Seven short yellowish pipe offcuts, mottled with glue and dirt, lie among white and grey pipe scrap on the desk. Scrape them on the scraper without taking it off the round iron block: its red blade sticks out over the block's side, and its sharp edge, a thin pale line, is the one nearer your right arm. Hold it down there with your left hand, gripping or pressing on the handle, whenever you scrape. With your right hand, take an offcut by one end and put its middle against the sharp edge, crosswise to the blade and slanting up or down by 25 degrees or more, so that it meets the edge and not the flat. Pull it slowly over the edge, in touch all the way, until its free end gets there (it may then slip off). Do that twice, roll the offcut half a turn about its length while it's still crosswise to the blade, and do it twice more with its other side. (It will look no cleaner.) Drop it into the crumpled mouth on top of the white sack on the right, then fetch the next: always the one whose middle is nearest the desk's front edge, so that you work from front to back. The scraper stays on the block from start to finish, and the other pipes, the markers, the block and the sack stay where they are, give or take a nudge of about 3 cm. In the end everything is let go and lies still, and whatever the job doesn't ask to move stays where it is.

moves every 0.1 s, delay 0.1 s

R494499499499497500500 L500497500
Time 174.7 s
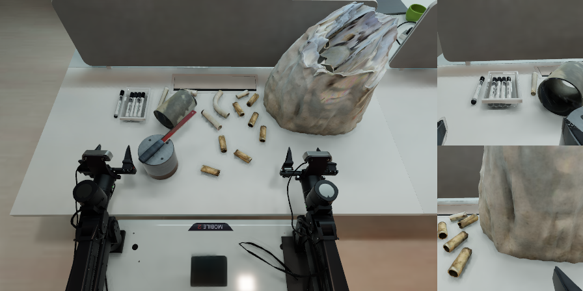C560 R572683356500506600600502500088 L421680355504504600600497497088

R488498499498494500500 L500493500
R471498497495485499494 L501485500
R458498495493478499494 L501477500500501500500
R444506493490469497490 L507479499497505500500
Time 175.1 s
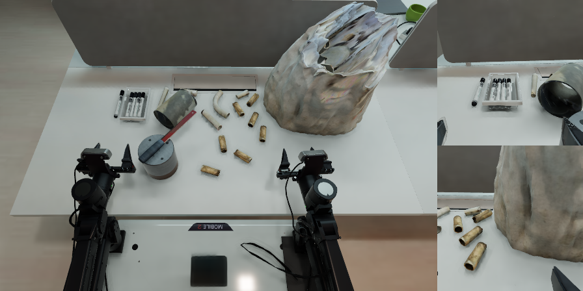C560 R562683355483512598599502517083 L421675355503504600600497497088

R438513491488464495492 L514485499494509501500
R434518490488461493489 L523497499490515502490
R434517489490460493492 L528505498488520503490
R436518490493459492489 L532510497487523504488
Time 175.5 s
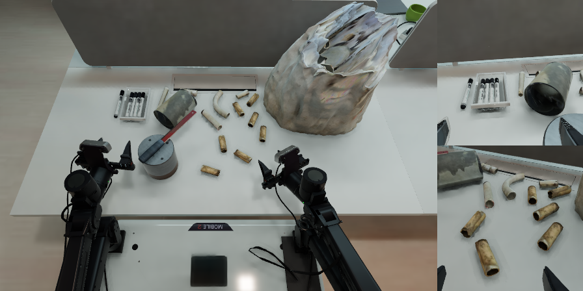C560 R535694350438535570575503566068 L429673355522518596598497479077

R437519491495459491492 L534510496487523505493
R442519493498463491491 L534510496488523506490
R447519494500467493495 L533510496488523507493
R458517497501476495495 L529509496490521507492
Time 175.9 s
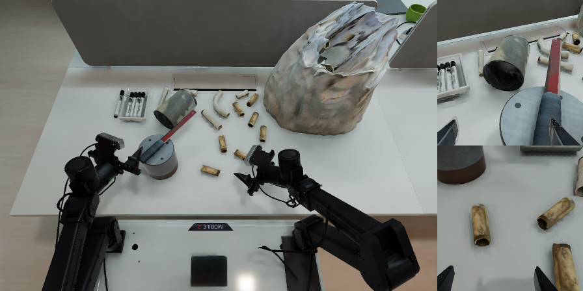C560 R516703347420548536543503590058 L439677355542534584590497456066

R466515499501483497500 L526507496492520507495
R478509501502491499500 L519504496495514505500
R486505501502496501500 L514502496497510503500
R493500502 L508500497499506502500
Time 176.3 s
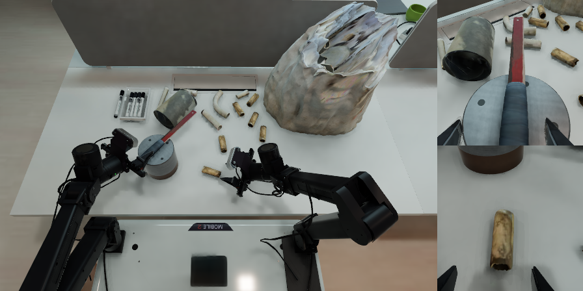C560 R507709346418551524529501596055 L446680354554544572581499441062

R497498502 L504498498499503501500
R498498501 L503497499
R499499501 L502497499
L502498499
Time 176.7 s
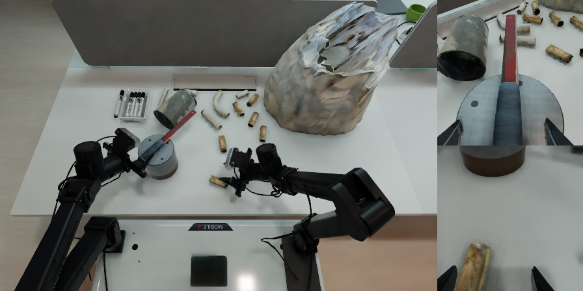C560 R506709346417551525529500596055 L447680354554546570579499439062

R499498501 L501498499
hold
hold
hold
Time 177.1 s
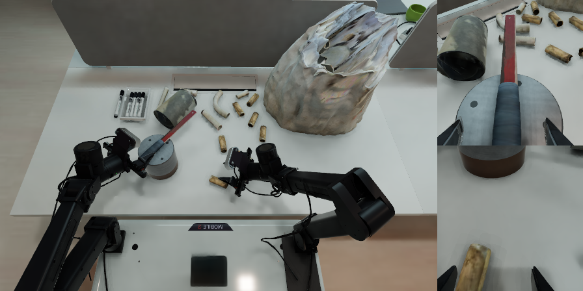C560 R506708347417550525529500596055 L447680354555546570579499439062

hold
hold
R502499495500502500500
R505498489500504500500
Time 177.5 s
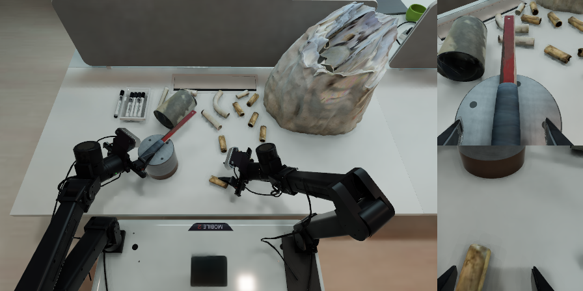C560 R506708346417550525529500596055 L447679354555545570579499439062

R512498479500509499500
R517497473499513499500
R516500478498513499500
R512503485498510498500
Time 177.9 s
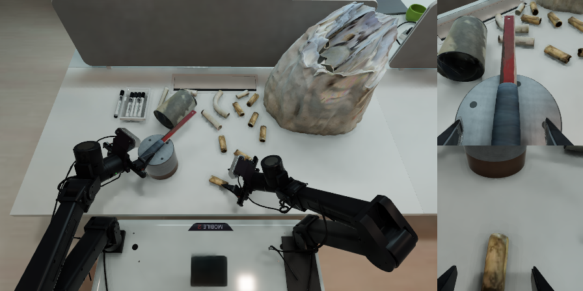C560 R510705337420548535540499592055 L447679354555545570579499439062

R508505493498506498500
R505505498498503498500
R503505500
R502503500
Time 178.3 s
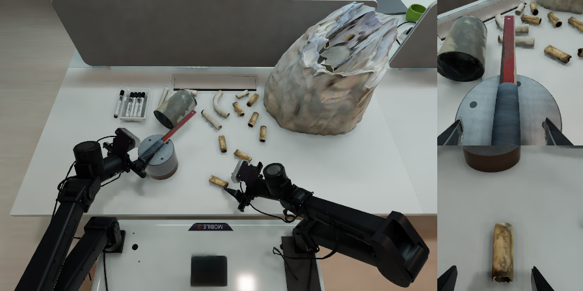C560 R512706336422550538544500590055 L447679354555545570579499439062

R502502500
R502502501
R501502501
hold
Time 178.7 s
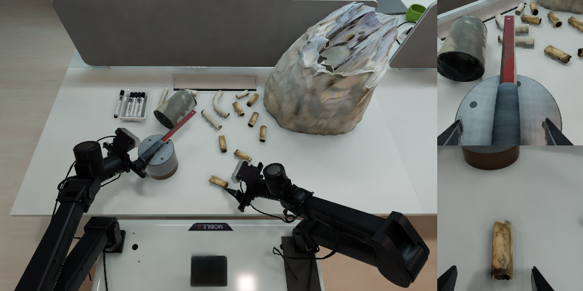C560 R512706336423551538544500590055 L447679354555545570579499439062

hold
hold
R499502501 L502502502
R498505502 L503504504501501499500
R494511504501499501500 L506509509501501500494
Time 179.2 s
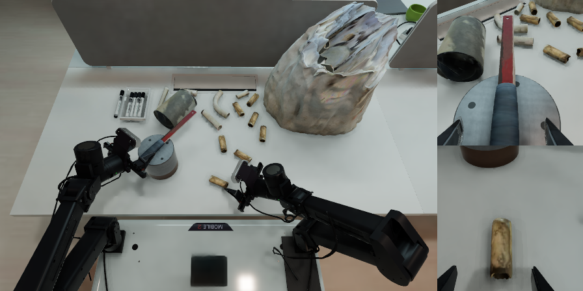C560 R512708336423551538545500590055 L448680354556545570578499438062

R491515506501498501500 L509513511500501500494
R489514506502497501488 L509514513500500500487
R488512506502497502488 L508514514501499499489
R489510504502498502492 L506511512502499499492
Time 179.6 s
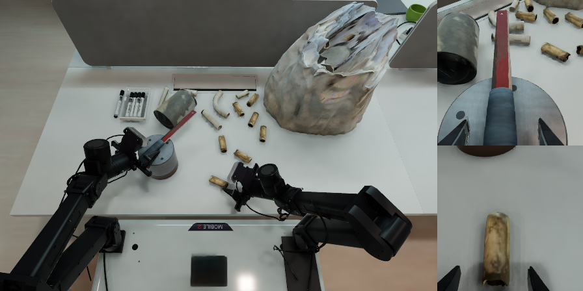C560 R509715338423553537544501590045 L452686358558546567577498436047

R490508502502498502500 L505508510
R493504502502499502500 L503505508
R496502502 L501504505
R498500501501500501460 L500502503500498500460
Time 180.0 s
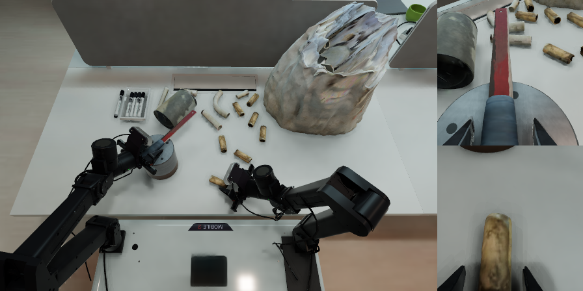C560 R507718339422551536542500591043 L453688360558545568576499435044

R499500500500500501460 L500501502500498500460
R500500499500500501473 L499501502500498500471
R500500499500499500478 L499501501500499500475
R499499499500499500478 L499501501500499500475
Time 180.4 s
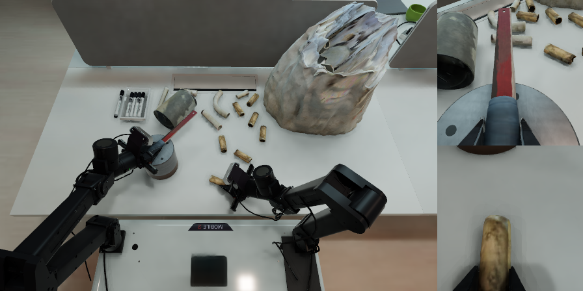C560 R507718339422550537542500591022 L454688361558545568577499436026

R499500499500499500478 L499501501500499500475
hold
hold
hold
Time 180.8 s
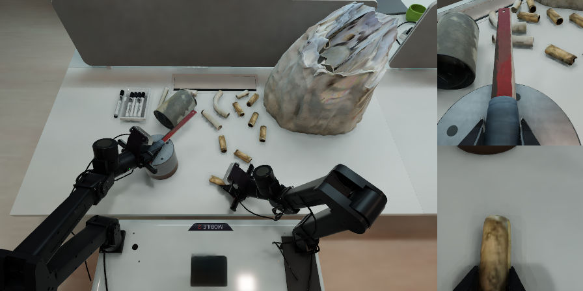C560 R507718339422551537542500591022 L454688361557544569577499436026

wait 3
R500494500
R499489501 L499502500
R496478508500501498490 L499503499
R493471514500503494490 L499504499499500501490
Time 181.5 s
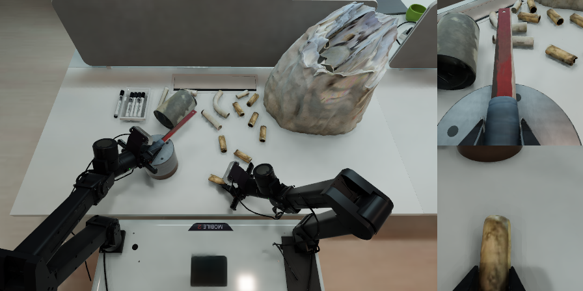C560 R505713340421550536542500591022 L454688361557544569577499436026

R487470527500505488490 L499506498
R484476537500507482490 L498508498497500502490
R482482544499509477490 L498509498497500502490
R482486546498510473490 L498510497497500502490
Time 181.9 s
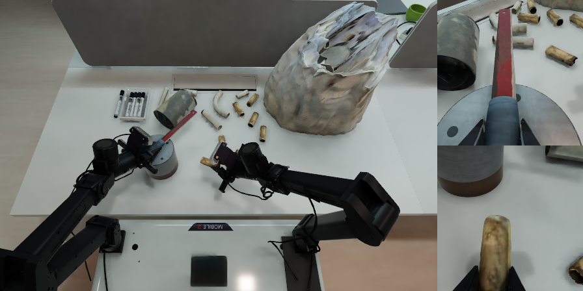C560 R497700354433561542547490588022 L454688361558544569577499436026

R483490545495509471490 L498510497497500502490
R485493544493508471490 L498510497497500502490
R488495536491507475490 L498510497496500502490
R491495530491506479490 L498510497496500502490
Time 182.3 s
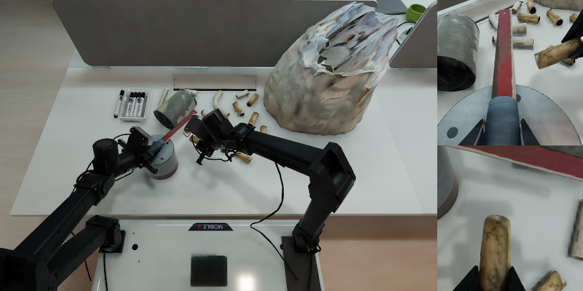C560 R487695373460582542549480585022 L454688361558544569577500436026

R493495521493504484490 L498510496496500502490
R494495515494503488490 L498510496496499502490
R498496508496502493490 L498510496496499502490
R500497504498502496490 L497510497496499502490
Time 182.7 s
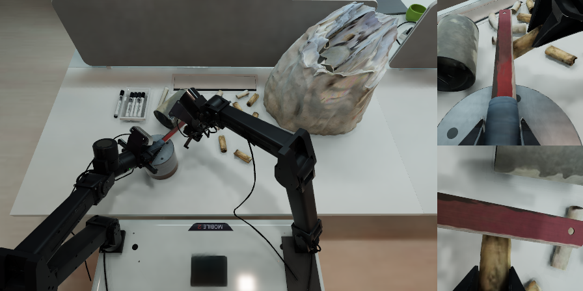C560 R481693380473589537548480585022 L454688361558544569577500436026

R503498502500502498490 L497509497497499502490
R503498501 L498508497497499501490
R504499501 L498508497497499501490
R504498501 L498508497497499501490
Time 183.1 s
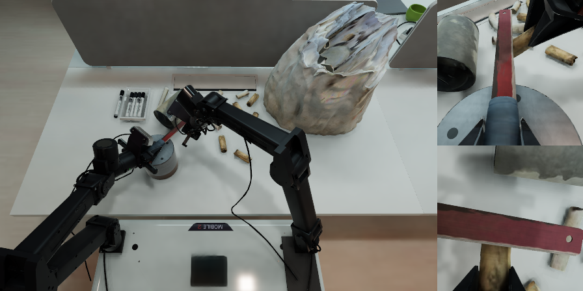C560 R481693380474590536548480585022 L454688361558544569577500436026

R504498501 L499507498497499501490
R504498501 L499507498497499501490
R503499500 L498507498497499501490
R502499500 L498507498497499501490
R501498500 L498507498497499501490
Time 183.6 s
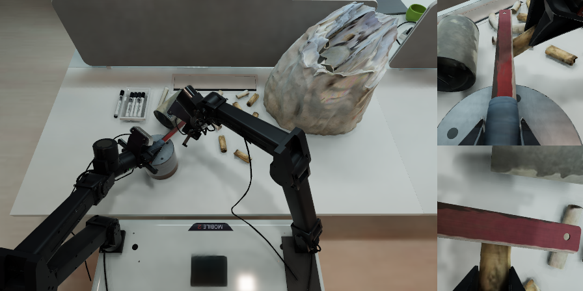C560 R482693380475590537549479584022 L454688361558544569577500436026

R501498500 L498507498497499501490
R500498500 L498507498497499501490
L498507498497499501490
L498507498497499501490
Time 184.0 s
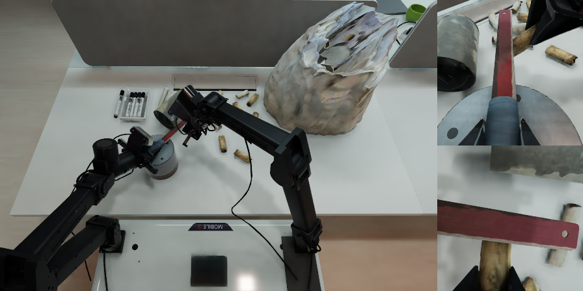C560 R482692380475590537550479584022 L454688361558544569577500436026

L499507498497499501490
R498497502 L499507497497499501490
R496494503 L498507498497499501490
R494494505 L498507498497499501490
R494497505 L498507498497499501490
R496500503 L498507498497499501490
